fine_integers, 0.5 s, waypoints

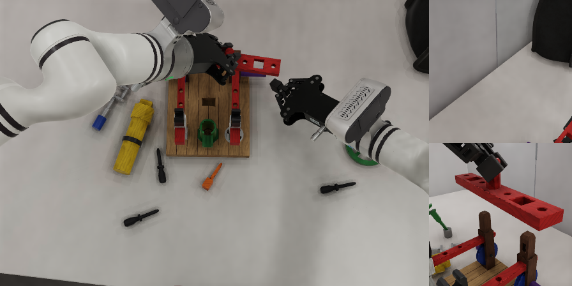R 477 -55 90, 52 73 -43, 82 -58 0, 0. L 471 27 212, 43 -47 -77, -74 -67 0, 13. Camera 105 10 1018, 27 3 -96, 10 -99 0
47680,-5544,9044,-20558,-10626,-12911,0,47131,2715,21191,24925,-11056,8950,1343

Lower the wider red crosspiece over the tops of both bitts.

47664,-5548,9034,-20560,-10645,-12908,0,50937,6198,16203,25857,-9321,9485,0
